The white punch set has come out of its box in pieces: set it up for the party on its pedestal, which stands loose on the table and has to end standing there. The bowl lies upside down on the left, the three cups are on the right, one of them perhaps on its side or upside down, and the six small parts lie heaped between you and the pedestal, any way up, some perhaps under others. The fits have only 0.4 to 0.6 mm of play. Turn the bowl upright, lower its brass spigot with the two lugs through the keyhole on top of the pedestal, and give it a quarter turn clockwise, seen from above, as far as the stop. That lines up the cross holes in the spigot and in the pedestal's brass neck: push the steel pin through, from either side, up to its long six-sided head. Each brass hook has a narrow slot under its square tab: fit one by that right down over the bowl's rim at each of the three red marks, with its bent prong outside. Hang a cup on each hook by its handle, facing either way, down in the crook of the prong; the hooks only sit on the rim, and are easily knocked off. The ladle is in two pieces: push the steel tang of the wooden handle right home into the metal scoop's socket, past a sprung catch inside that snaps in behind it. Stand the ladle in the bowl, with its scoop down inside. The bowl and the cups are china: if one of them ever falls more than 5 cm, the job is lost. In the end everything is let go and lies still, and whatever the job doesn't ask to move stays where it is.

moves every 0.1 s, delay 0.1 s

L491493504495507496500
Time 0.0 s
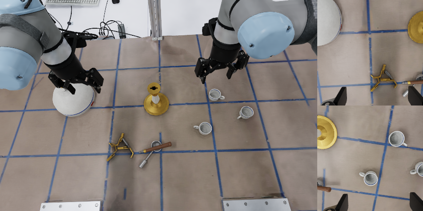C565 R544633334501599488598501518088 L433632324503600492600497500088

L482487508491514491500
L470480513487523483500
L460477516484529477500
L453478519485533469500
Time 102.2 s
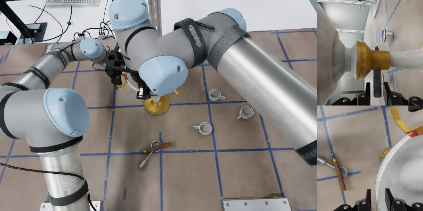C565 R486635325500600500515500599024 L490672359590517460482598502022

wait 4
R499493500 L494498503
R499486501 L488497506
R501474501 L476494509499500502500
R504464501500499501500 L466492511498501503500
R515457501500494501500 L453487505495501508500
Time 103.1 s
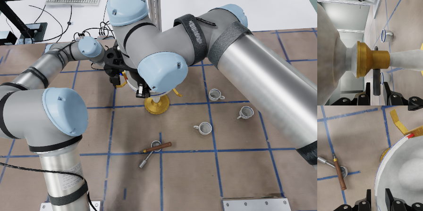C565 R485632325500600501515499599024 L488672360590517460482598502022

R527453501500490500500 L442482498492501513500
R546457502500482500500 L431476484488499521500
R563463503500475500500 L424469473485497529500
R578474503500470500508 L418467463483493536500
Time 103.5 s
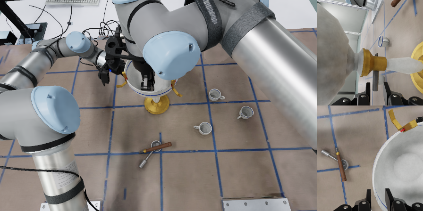C565 R491622325500600501507500600024 L475668360588523458472596495022

R589484503500466500508 L415465457481490541500
R594497503500464500515 L414465453481485545500
R597507502500464500514 L413465451481481548500
R597517502500464500514 L413465451482476549500
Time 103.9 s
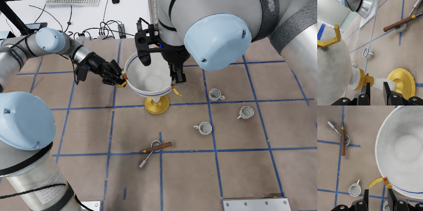C565 R511617326500600501480499598031 L455660350580544458445580478022

R597525502500465500513 L413466451483472549500
R594534502500466500513 L414466452485468549500
R592540502500468499513 L416467453487464548500
R589547502500469499514 L418467455490461546500
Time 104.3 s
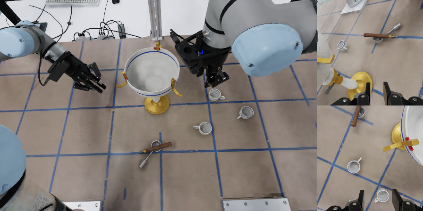C565 R534622327499600501452499588045 L435652338565568465425548454022

R587553502500471499513 L419467456492458545500
R584558502500472500514 L421468457494455543500
R581562501499473500513 L423468458496453541500
R578566501499474500513 L425469459498451539500
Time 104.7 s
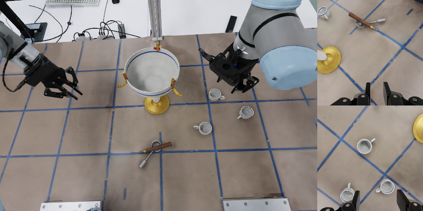C565 R555634328500600501432499573058 L416644327545586477433516427022

R575569501499475500513 L426469460500450537500
R572572501500476500509 L429470461503451534500
R570575501500476500508 L432471463505451532500
R566577500500478500500 L441474467506456528500
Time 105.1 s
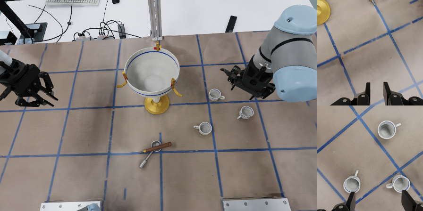C565 R573650329500600500418500557070 L398637318522597490465498406022

R562578500499479500500 L449478471506461523500
R552574499499482500500 L465484480505473516500
R543571499499485500500 L477490487503483510500
R531560498500490500500 L487494493502491506500
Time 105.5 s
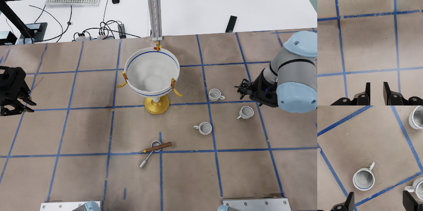C565 R588668330500600500409500542072 L386632311504600499498499400022

R521550498500493500500 L494497496501495503500
R512534498500496500500 L497498498
R506522498 L498499499
R503512498
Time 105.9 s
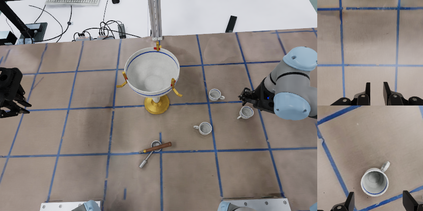C565 R594680330500600500406500535072 L384631309500600500504500400022

R502507499
R501504499
R501503499
R500502499
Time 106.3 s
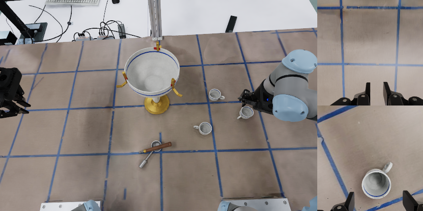C565 R594682330500600500406500534072 L383630309500600500504500400022

hold
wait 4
R500508501
R500518502
R501528503
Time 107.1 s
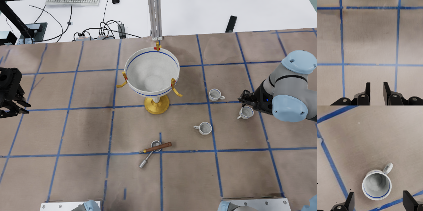C565 R594683329500600500406500534072 L383631309500600500504500400022

R501536503
R500538502
R500537502
R500531501
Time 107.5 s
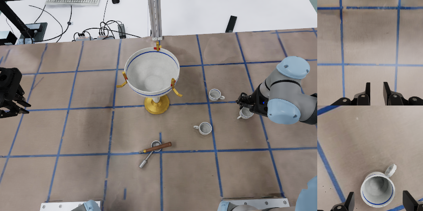C565 R595691330500600500406500534072 L383631309500600500504500400022

R500525500
R500517500
R500510500
R500506500500500500490
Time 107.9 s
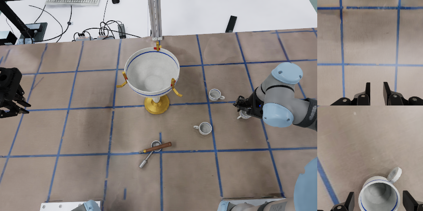C565 R595697330500600500406500534072 L383631309500600500504500400022

R500503500500500500490
R500501500500500500460
R500501500500500500460
R500500500500500500460
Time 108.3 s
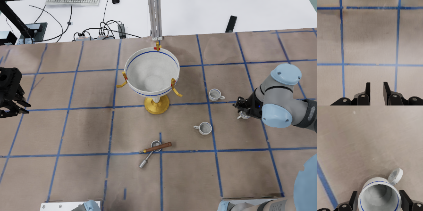C565 R595698330500600500406500534063 L383631309500600500504500400022

R500500500500500500460
R500500500500500500460
R500500500500500500460
R500494500500500500460
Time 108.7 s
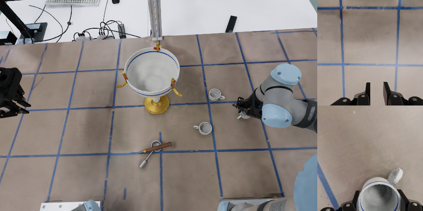C565 R595698330500600500406500534057 L383631309500600500504500400022

R499488500
R496478503501501501490
R494468506502502501490
R482463515505505504490
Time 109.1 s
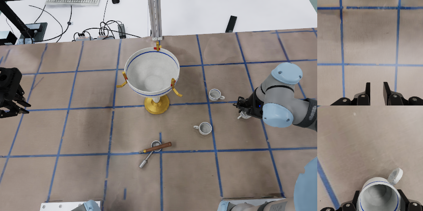C565 R594696330499600500406499535057 L383631309500600500504500400022

R471459523508507507490
R455459534511511512490
R443459543513513515490
R433459549514515519490
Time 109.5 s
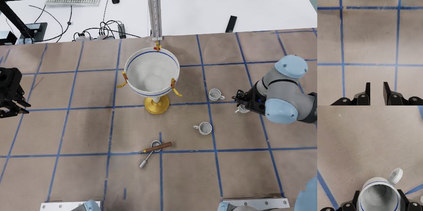C565 R588687335494600506409492540057 L383631309500600500504500400022

R427459553514515521490
R423459556514515523490
R421459557513515525490
R420460557511514526490
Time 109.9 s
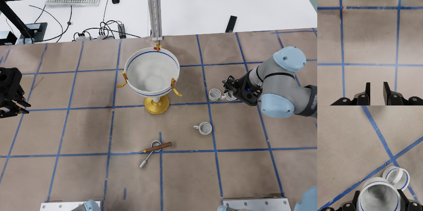C565 R571678347479596519417473549057 L383631309500600500504500400022

R420460557509513528490
R420460557507512528490
R420460557506511529490
R420459557504509530490
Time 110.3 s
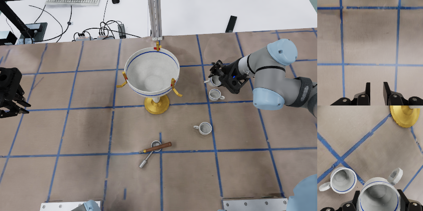C565 R552669361461587529432452555057 L383631309500600500504500400022

R420459557503508530490
R420459556501506531490
R420459556500505531490
R420460555498503531490
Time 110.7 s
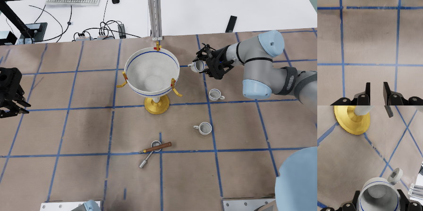C565 R533660374444575535450435558057 L383631309500600500504500400022

R421461554497501530490
R425464547496499528490
R430468541495498526490
R443476525496498521490
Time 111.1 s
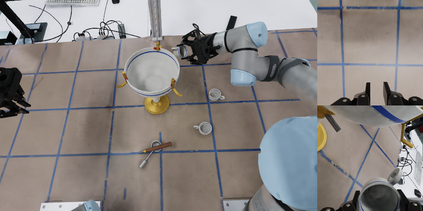C565 R514651387427559535469426560057 L383631309500600500504500400022

R454484512496498516490
R468492500498498510490
R479497492499499506490
R488499492499499503490
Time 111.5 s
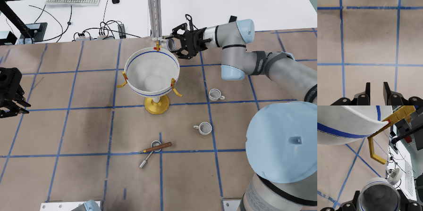C565 R503647391419549532479425562057 L383631309500600500504500400022

R493500493
R496500496
R498499498
R499498499
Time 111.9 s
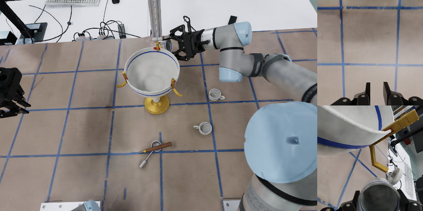C565 R501647390418548531480425563057 L383631309500600500504500400022

R499498499
R499498499
hold
hold
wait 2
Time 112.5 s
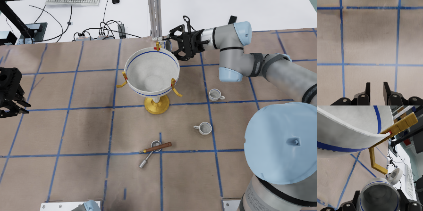C565 R500646389418548531480425563057 L383631309500600500504500400022

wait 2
R501500500
R502500501
R502499501
R502500500
R502500499
R501500498
R501501497
R500501497
R500501497
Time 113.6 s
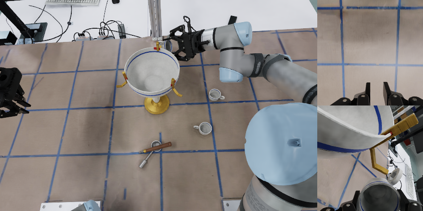C565 R500647389418548531480425563057 L383631309500600500504500400022

R500501497
R500501497
R500501497
R500502497
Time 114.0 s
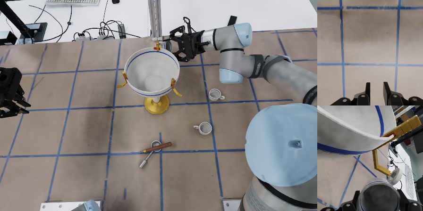C565 R500647388418548531480425563057 L383631309500600500504500400022

R500502497
R500502497
R499502497
R499501497
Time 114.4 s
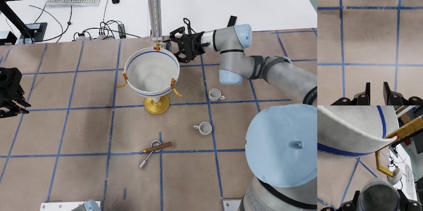C565 R500647387418548531480425563057 L383631309500600500504500400022

R499501497499501500490
R499501496
R499502496498501500490
R499502496497500500490
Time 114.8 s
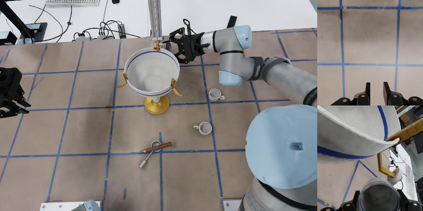C565 R500648387418548531480425563057 L383631309500600500504500400022

R500502496497500501490
R500502496497500501490
R500502496497500501490
R500501498
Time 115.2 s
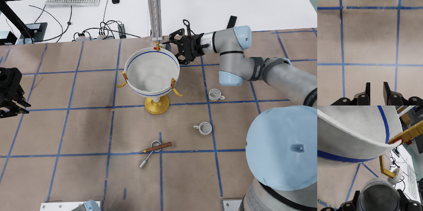C565 R500648386418548530481426565057 L383631309500600500504500400022

R500501498
R500501498497500500490
R500502497
R500502497497500501490
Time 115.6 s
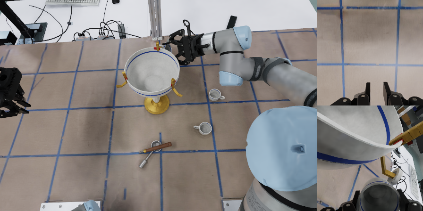C565 R500649385417548529481428566057 L383631309500600500504500400022

R499502497497500501490
R499502496497500501490
R499502496496500501490
R500501497
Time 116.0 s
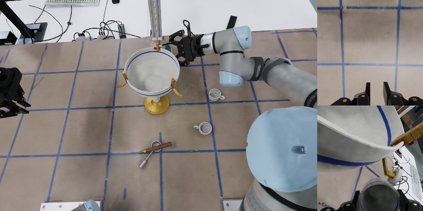C565 R500649384417549528481429568057 L383631309500600500504500400022

R500501497497500500490
R500501498497500500490
R500501497497500500490
R500501497497500501490
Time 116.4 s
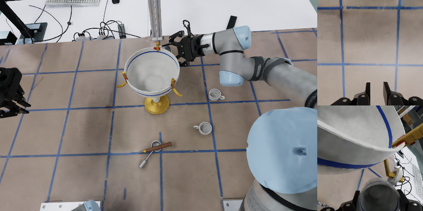C565 R499649383417549526482431570057 L383631309500600500504500400022

R500501497496500501490
R500501497496500501490
R500501497496500501490
R500501498496500501490
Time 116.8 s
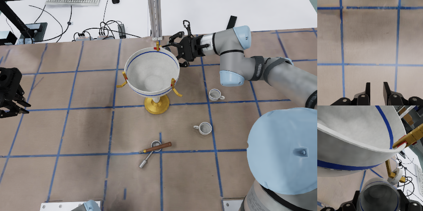C565 R499650382417549525482433572057 L383631309500600500504500400022

R499501498496500501490
R499501498495500501490
R499501497494500501490
R500501497494500501490
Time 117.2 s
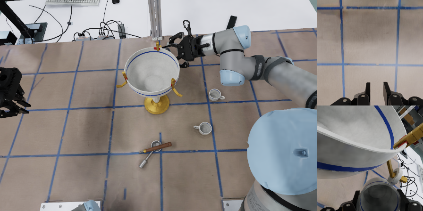C565 R499650381416550523483436575057 L383631309500600500504500400022

R500501498495500501490
R500500498495500501490
R500500498495500501490
R500501498494500501490
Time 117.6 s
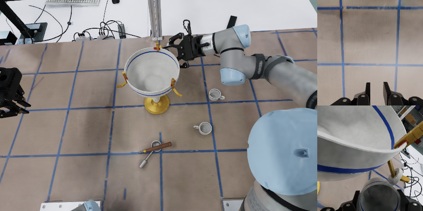C565 R499651380416550520483440578057 L383631309500600500504500400022

R500501498495500501490
R500500498496500501490
hold
hold
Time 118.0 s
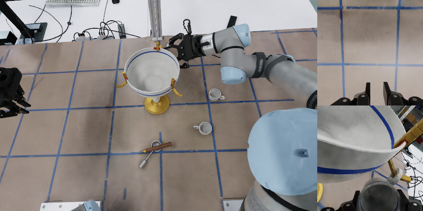C565 R499651380415550518483443581057 L383631309500600500504500400022

hold
hold
hold
R500499501500500500514
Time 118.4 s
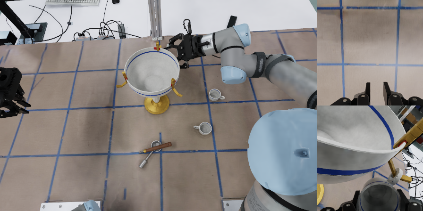C565 R499651380415550517484444581057 L383631309500600500504500400022

hold
R500500501500500500513
R500500500500500500513
R500501500500500500510
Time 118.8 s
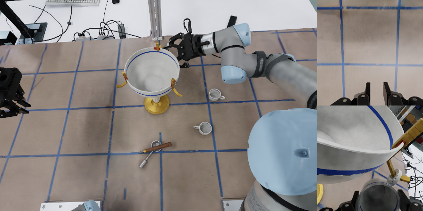C565 R499651380415550518484444581065 L383631309500600500504500400022

hold
hold
hold
hold
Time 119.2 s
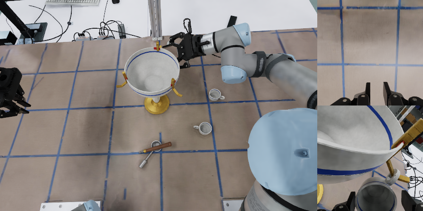C565 R499651380415550518484444581069 L383631309500600500504500400022

hold
hold
hold
hold
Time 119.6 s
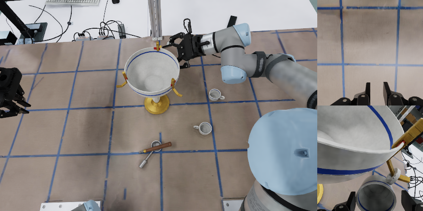C565 R499651380415550518484444581069 L383631309500600500504500400022

hold
hold
hold
hold
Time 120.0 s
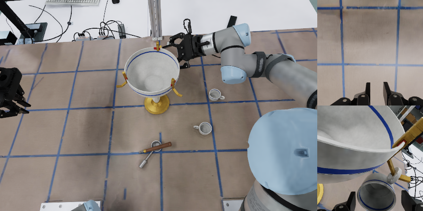C565 R499651380415550518484444581069 L383631309500600500504500400022

hold
hold
hold
hold
